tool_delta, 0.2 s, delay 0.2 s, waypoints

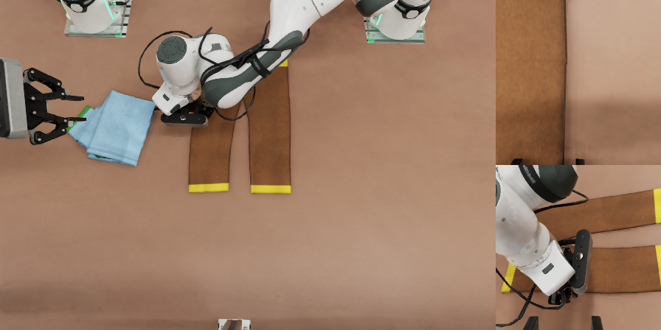R -339 647 334, 59 74 33, 8 35 -93, 39. L -164 1021 495, 1 100 0, -100 1 6, 39. Camera 1040, 0 95 32, 100 0 0

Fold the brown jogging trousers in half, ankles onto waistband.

R501509502502500500499 L502504503500500499499
